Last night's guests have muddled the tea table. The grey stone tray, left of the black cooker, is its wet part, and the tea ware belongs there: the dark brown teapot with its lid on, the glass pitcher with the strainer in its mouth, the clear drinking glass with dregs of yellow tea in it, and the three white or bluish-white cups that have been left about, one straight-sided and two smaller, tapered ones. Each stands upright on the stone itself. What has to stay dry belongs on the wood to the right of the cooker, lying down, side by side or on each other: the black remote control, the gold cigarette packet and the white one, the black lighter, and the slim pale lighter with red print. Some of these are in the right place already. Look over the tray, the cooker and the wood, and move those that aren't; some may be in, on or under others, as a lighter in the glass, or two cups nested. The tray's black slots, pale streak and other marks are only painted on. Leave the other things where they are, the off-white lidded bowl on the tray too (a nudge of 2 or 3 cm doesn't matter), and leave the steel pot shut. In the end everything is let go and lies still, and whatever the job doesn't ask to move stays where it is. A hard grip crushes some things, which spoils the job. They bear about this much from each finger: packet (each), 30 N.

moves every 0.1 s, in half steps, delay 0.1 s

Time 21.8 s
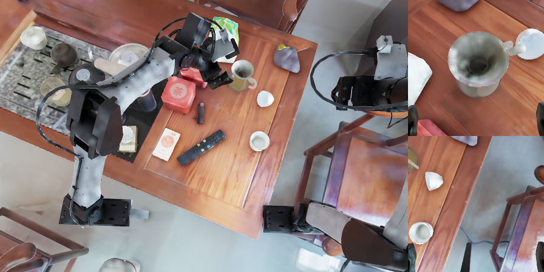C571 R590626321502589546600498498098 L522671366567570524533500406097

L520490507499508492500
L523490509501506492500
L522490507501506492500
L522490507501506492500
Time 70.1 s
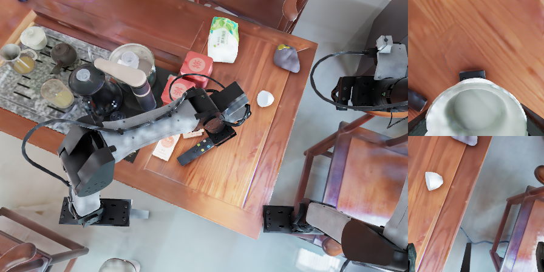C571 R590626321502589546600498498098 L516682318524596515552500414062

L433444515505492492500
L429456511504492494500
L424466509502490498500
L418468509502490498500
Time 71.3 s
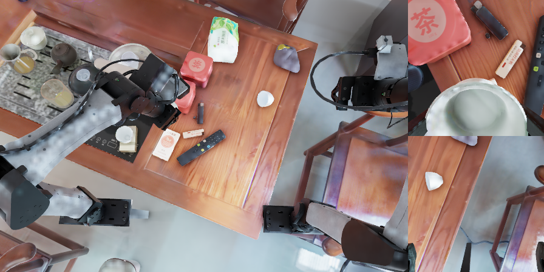C571 R590626321502589546600498498098 L477668326524594524571500430062

L416474498498484502500
L414476498498484502500
L414476496496484500500
L414478498496482500500
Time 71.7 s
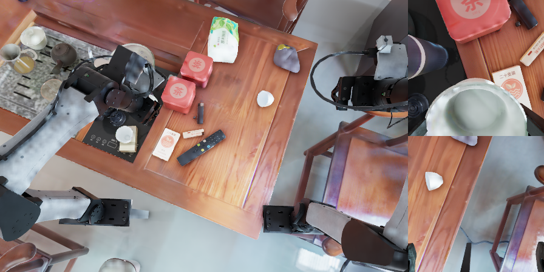C571 R590626321502589546600498498098 L463664329521594528579501438062

L416480498496480500500
L420482497496480500500
L420482497496480500500
L418482499498480500500
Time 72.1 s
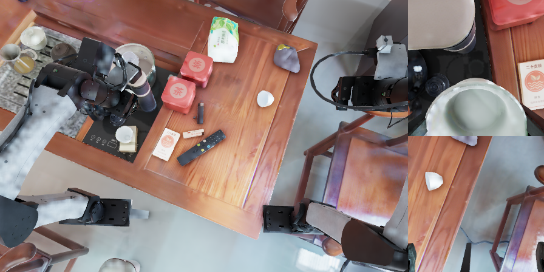C571 R590626321502589546600498498098 L448661331517594530587500450062

L420480501498480500500
L420476503500478500500
L422474507500478500500
L425470511502478498500
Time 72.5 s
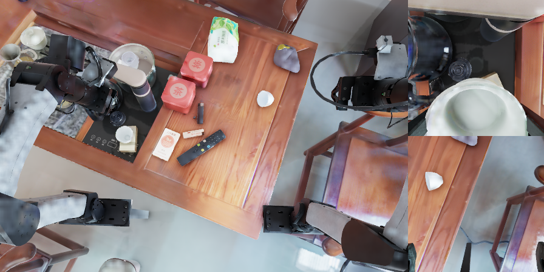C571 R590626321502589546600498498098 L433661332511595530593500464062

L425468515504478498500
L423474517502478498500
L425480517500478498500
L425486519498480500500
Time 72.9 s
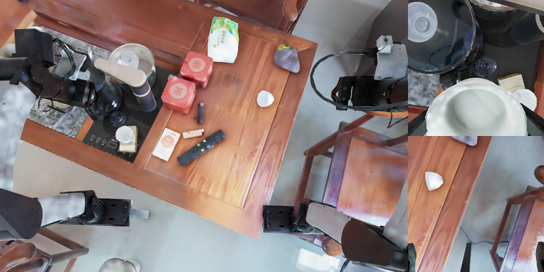C571 R590626321502589546600498498098 L419658335507594533598500479062

L425486521498480500500
L425486521500480498500
L423488523500480498500
L424490525500480498500
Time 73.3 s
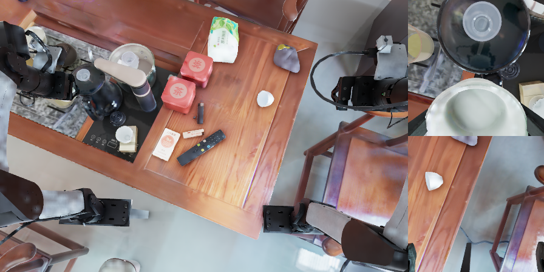C571 R590626321502589546600498498098 L406657338502594533600500493062

L426490527500482500500
L426494529502484500500
L424496529502484500500
L424498533502486500500
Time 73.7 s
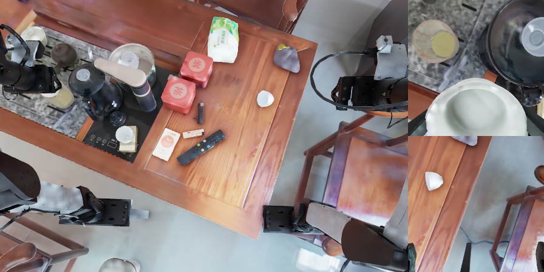C571 R590626321502589546600498498098 L392658342498595532600500505062

L424502539502488500500
L425506543504488500500
L427508543504490500500
L429514549504490500500
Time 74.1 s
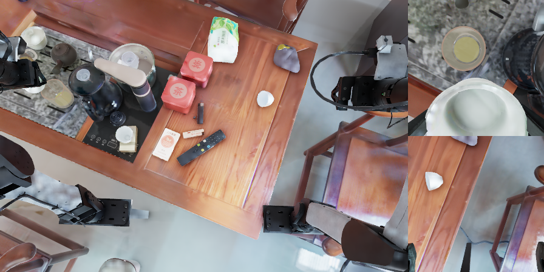C571 R590626321502589546600498498098 L381660345496595531599500513062

L429518553504492502500
L433522555506492502500
L437530554504494502500
L440534556504494502500
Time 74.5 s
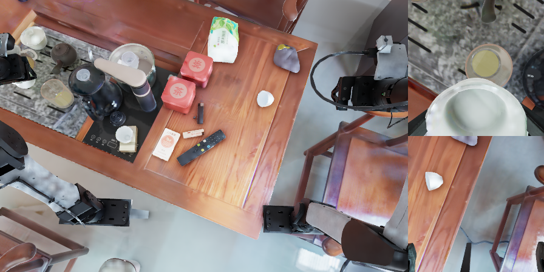C571 R590626321502589546600498498098 L368666353494595530598500520062

L442536558506496502500
L448542560506496502500
L450546559
L454546561
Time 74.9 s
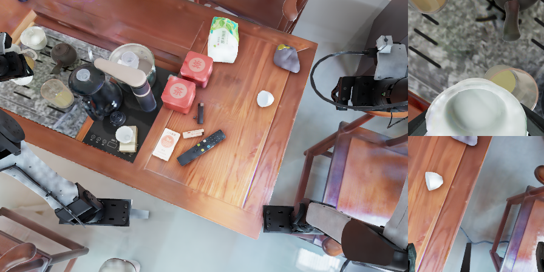C571 R590626321502589546600498498098 L361673359493595530597500523062

L460552561
L464556561
L466556558
L470560558
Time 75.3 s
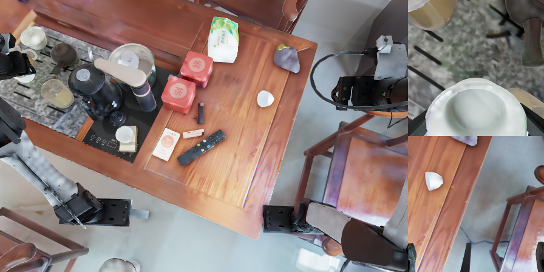C571 R590626321502589546600498498098 L354684368493595530597500523062

L474564556
L481550545
L487546543
L491540539
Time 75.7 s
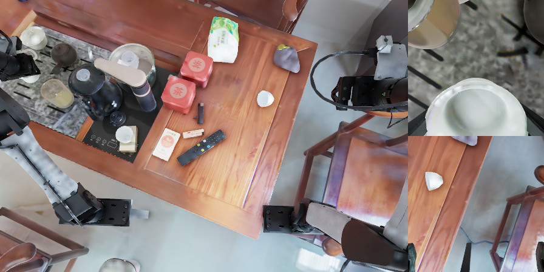C571 R590626321502589546600498498098 L350695374493595530597500523062

L492526535
L494528526
L497528522
L497520520
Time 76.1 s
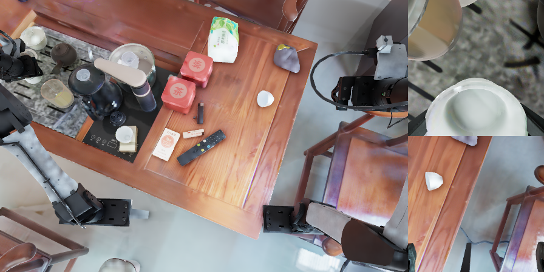C571 R590626321502589546600498498098 L349700376493595530597500523062

L499524516
L503528512
L505526510
L507528508
